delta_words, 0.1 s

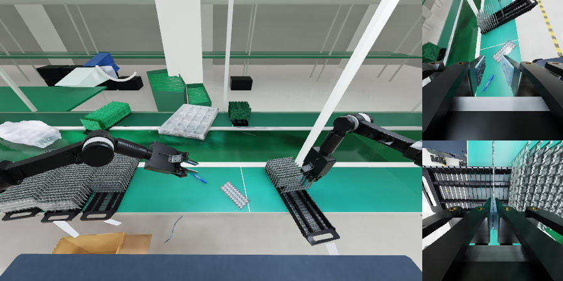R 466 623 426, 0 100 0, -17 0 99, 0. L -73 486 406, 67 68 29, 1 38 -92, 30. Base. Camera 750, 0 63 77, 100 0 0

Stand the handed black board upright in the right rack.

R right 0 tipaway 0 close 1 L right 0 tipaway 0 open 3 B500500500
